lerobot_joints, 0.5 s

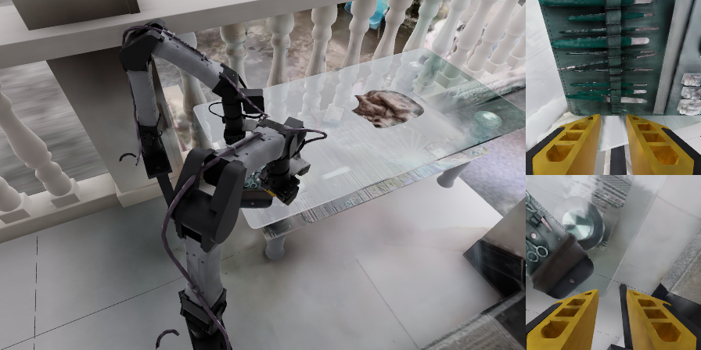R joints 37 103 81 -61 2 12, 289 -101 99, 11 5 -99, 42 -91 0, 29. L joints -23 97 60 -50 0 2, 274 197 35, 5 -1 -100, -42 -91 -1, 26. Camera 39 -555 791, 26 59 -76, 92 -40 0
{"right_j1.pos": 36.5, "right_j2.pos": 103.1, "right_j3.pos": 80.9, "right_j4.pos": -61.4, "right_j5.pos": 2.2, "right_j6.pos": 11.9, "right_grip.pos": 31, "left_j1.pos": -23.0, "left_j2.pos": 97.1, "left_j3.pos": 59.6, "left_j4.pos": -49.7, "left_j5.pos": 0.0, "left_j6.pos": 1.9, "left_grip.pos": 28}

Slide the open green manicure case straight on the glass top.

{"right_j1.pos": 36.5, "right_j2.pos": 103.1, "right_j3.pos": 80.9, "right_j4.pos": -61.4, "right_j5.pos": 2.2, "right_j6.pos": 11.9, "right_grip.pos": 30, "left_j1.pos": -23.1, "left_j2.pos": 98.8, "left_j3.pos": 56.6, "left_j4.pos": -46.1, "left_j5.pos": 0.2, "left_j6.pos": 1.3, "left_grip.pos": 28}
